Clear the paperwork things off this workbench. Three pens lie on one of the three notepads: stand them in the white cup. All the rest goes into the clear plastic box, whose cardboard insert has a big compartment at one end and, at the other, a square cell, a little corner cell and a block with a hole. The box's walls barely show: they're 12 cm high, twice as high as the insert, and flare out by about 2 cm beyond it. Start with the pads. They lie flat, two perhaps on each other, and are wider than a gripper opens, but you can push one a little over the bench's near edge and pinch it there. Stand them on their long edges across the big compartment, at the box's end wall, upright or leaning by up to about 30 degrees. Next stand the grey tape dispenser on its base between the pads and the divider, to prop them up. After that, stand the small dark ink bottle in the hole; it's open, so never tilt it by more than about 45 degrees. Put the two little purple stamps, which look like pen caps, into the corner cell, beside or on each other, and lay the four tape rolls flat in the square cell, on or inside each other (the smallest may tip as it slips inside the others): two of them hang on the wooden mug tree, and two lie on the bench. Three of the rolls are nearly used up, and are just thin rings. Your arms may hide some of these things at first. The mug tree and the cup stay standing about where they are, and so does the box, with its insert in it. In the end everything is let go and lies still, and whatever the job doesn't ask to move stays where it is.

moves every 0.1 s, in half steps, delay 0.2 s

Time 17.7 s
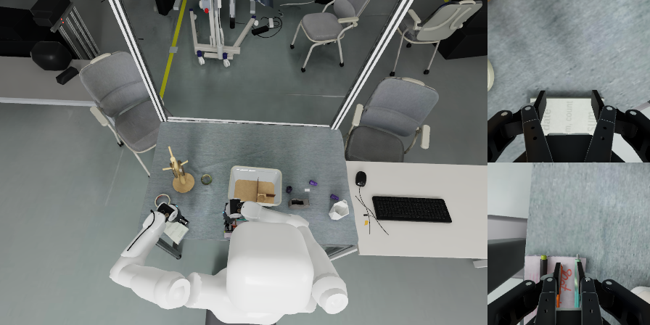C561 R483809335478598497492502600024e555745312 L426814339507599511416500555061e396750274

R498496500
R498496500
R498496502
hold
hold
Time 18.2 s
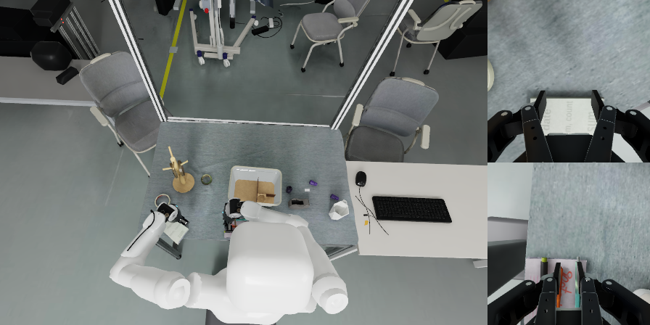C561 R483809335478597497493502600024e554744312 L426814339507599511416500555061e396750274

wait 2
R500524506
R501548514
R503550512
R502540508
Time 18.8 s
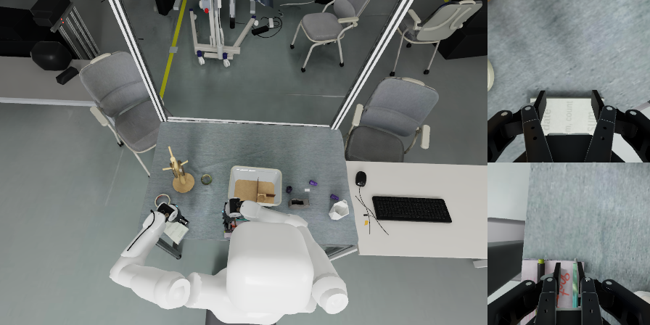C561 R483813337477597497493501600024e553744312 L426814339507599511416500555061e396750274

R502526504
R502516498e494490506
R500510496e496488510
R504506506
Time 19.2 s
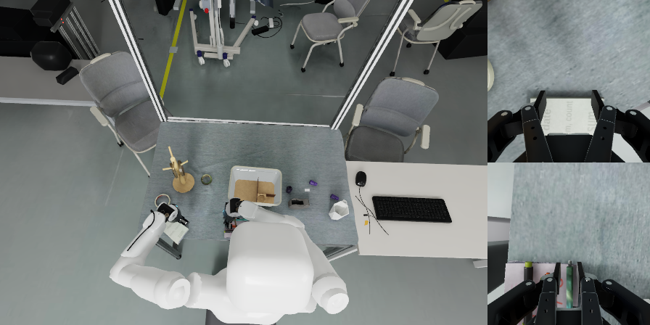C561 R482819337477597496493503600024e550744312 L426814339507599511416500555061e396750274

R502504504502500498476
R500504500500500500476
R500502500500498500486
R502502500500500500492
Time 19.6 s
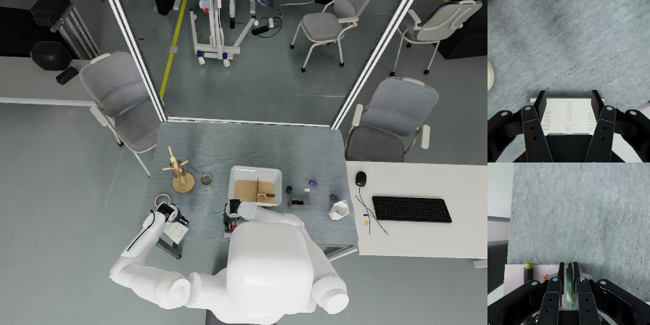C561 R483819338478597496493502600008e549743313 L426814339507599511416500555061e396750274

R502502502500500500492
R502502500500500500492
R504480492
R503460486
R505442486
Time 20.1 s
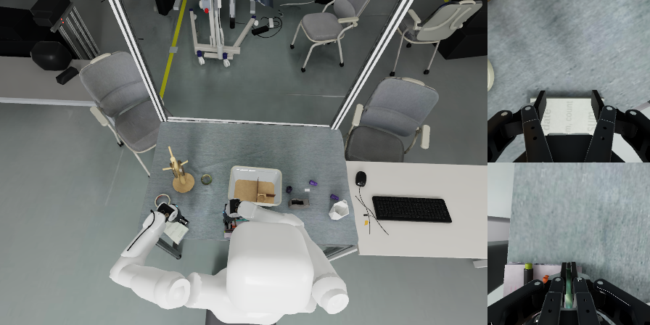C561 R483817337478598496492502600009e551743313 L426814339507599511416500555061e396750274

R507434488
R506460496
R502488502
hold
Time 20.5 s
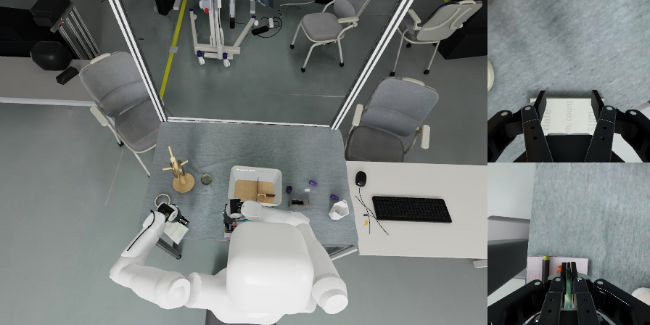C561 R484807335478597496492502600009e556742315 L426814339507599511416500555061e396750274

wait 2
R524482505506506508492
R546466510511510514492
R565466513511514516492
R565468511511514518492
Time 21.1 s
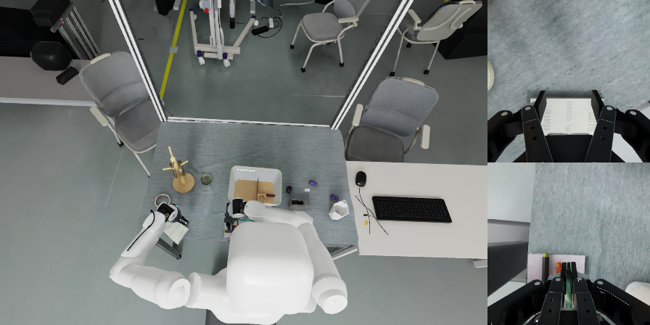C561 R489803336471596503497496600009e567742314 L426814339507599511416500555061e396750274

R567470511509514518492
R567470511509514516492
R567470513511514516492 Le492490508
R567472513511514518492 Le492488508
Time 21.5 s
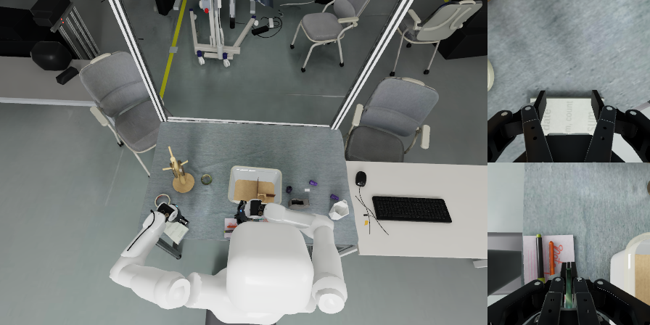C561 R500796338461592512506490599009e583742311 L426814339507599511416500555061e396750274

R569474513509516516492
R569476513509516516492
R569476513511514516492
R571476511511516516492
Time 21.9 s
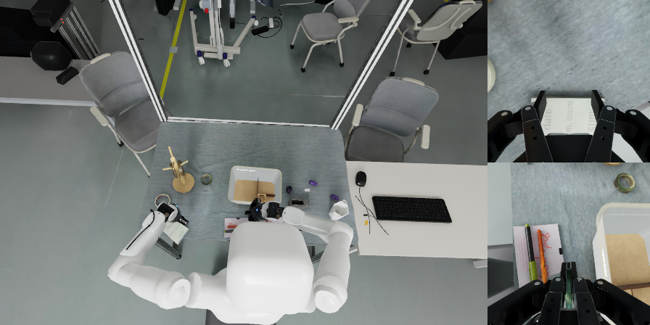C561 R514789342451584524519483597009e601741302 L426813339507599511416499555061e395749275

R571476511509516516492e565492441 L501496482500492492483
R571478511509516516492 L498490466499486484483
R571480511509516516492 L492490454499482482489
R573482511509516514492 L490492452499482482500
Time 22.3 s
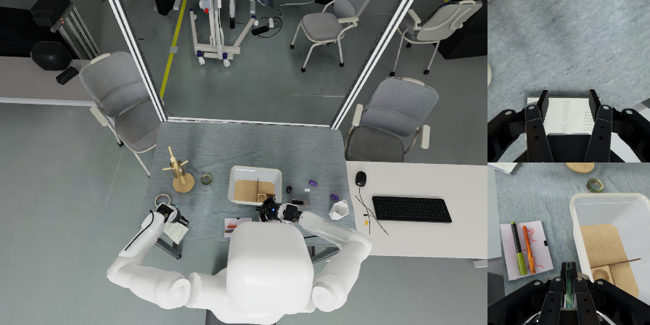C561 R527783345444574536532479592009e614737292 L427812335514598513413506549045e392747270

R573480511509516514492 L490494454499482484500
R570480509509516514492 L490494454499482484500
R570482509509516514492 L494494456499482482500
R570482509509516514492 L492498458499482484500
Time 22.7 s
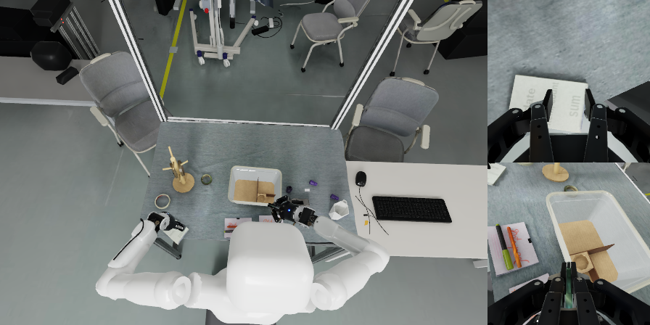C561 R539779347441566546543477587009e622733283 L426810329525596516410517539045e389744262

R572482509509516514492 L492500460499482484500
R572482509509516514492 L492500462499482484500
R574486509509516514492 L492500464499482484500
R574486509509516514492 L494502464499482482500
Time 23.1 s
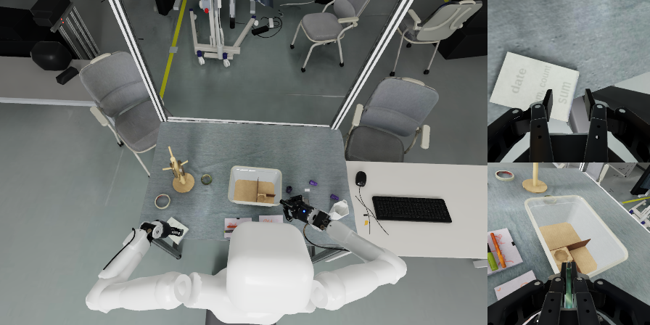C561 R552773350439555558555476580009e629726274 L425808322534592521408528527045e386740253

R574486509509518514492 L494504464499482482500
R572486509509518514492 L492504466499482484500
R572486507509516514492 L495504470499482484500
R574486507509516514492 L497506470499482482500
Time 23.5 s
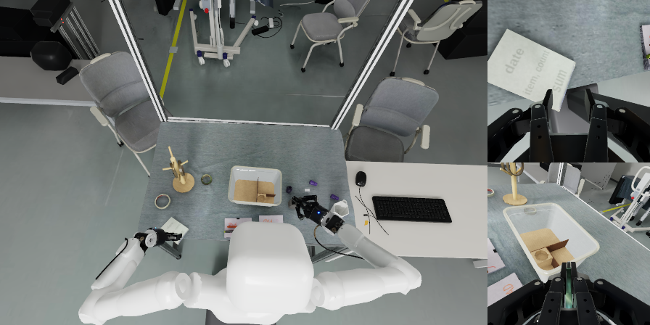C561 R566769353441543568566477571009e633720267 L425808316543586527410540516045e385737245

R576488507509518514492e509482470 L497508472501482482500
R574488507509518514492e507486472 L495510472501480484500
R572490503507518514492 L495510474499480482500e507496470
R572488505509518514492 L497512476499480482500e509498474
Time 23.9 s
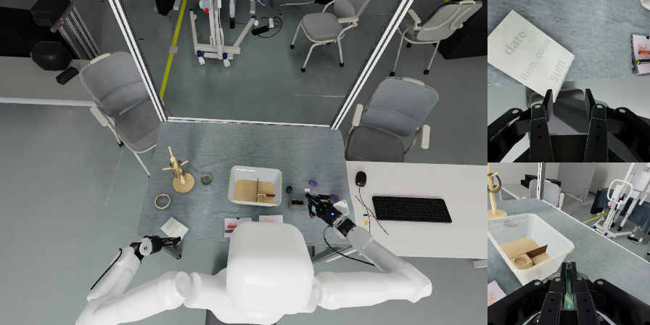C561 R580764355446530578576480561008e636715262 L424808312550580534414551506045e386736238

R574488505511518514492 L495512480499482484500
R574488505511516514492 L497512480501482482500
R572490505511516514492 L495512482501480482500
R572488505511518516492 L495512482499480482500
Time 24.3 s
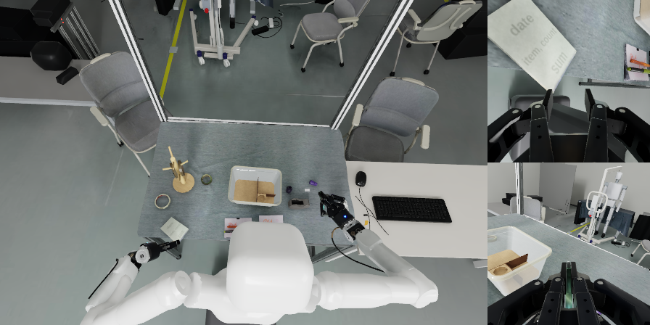C561 R595761356453518586585484550008e636713259 L424810309555572542422562496045e388737232

R572490503511518516492 L495512486501480484500
R574490501511518514492 L495514488501480484500
R574492501511520516492 L497514488501480482500
R572492501511520518492 L496514490501480482500
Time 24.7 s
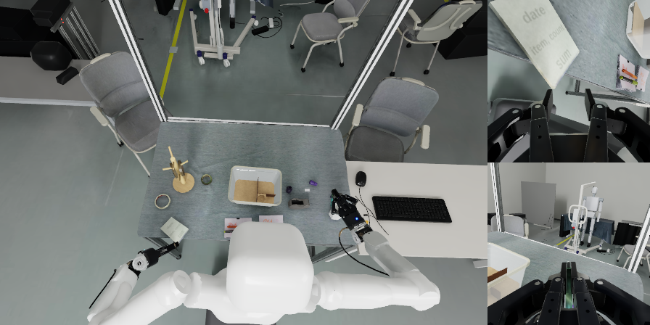C561 R609757358463505593592490537008e637713257 L423812306557565550431571486045e392739227

R570494501513520517492 L496514492501480482500
R572494501513520515492 L496514494501480482500
R554524496509514512492 L498514498501480482500
R536550492506510510492e480564495 L498514500503480484500
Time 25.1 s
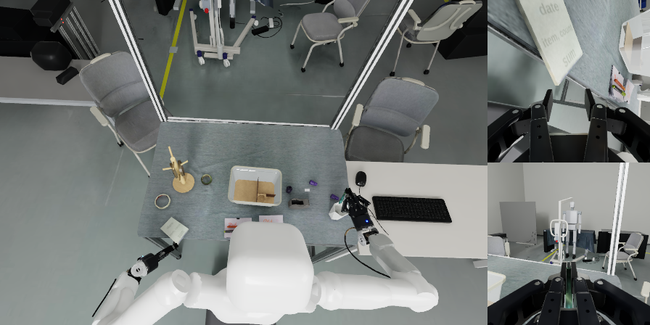C561 R624754358477492597597499523008e635716257 L422814305558556559444580479045e396742224

R514570491502506506492e474572497 L500512502503480484500
R504576490 L500512502503480482500
R498576492 L498512508503480482500
R498574494 L498514510501480482500e536534496
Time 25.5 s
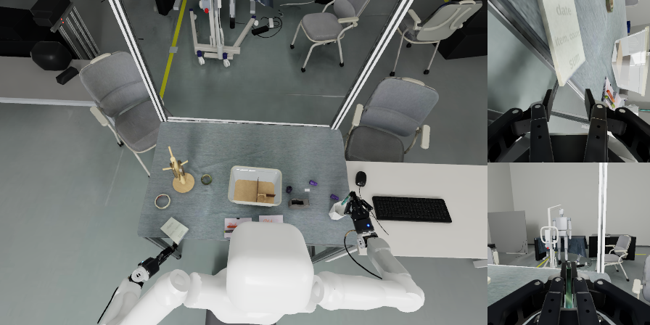C561 R629766357482489598598502519008e631727257 L422816305555548569457587474045e401747222

R498570494 L501512512503482482500e540534496
R496568494 L499510514503480482500
R496552496 L497508516503480482500
R496540498 L499508516503480482500
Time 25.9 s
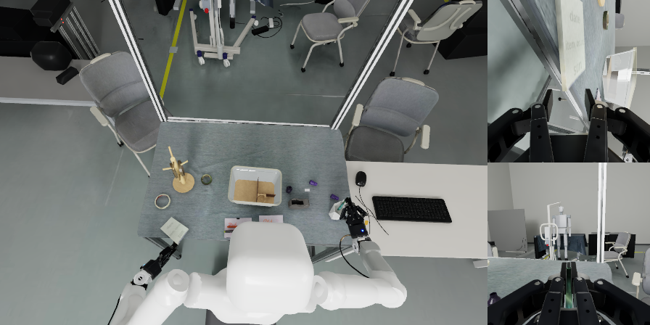C561 R629781355482489598598502519008e625737260 L421818308550539577474592470045e408753222

R498520500500500500516 L500506510502488490500
R498508502500498500516 L502504504e516512501
R500502500500498500513 Le510508500
Re494508496
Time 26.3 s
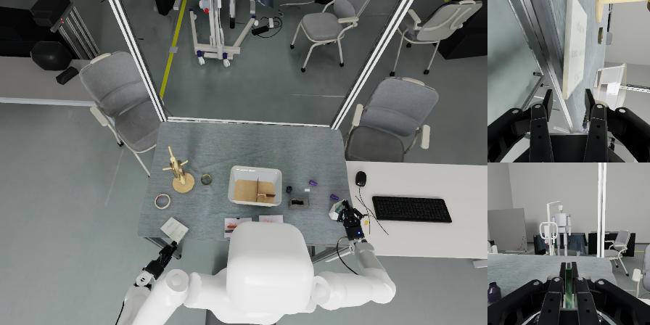C561 R628785355481488598598502519021e623741262 L421819309547535581482594470045e411755222

R496502500
R500506498
hold
R501482486
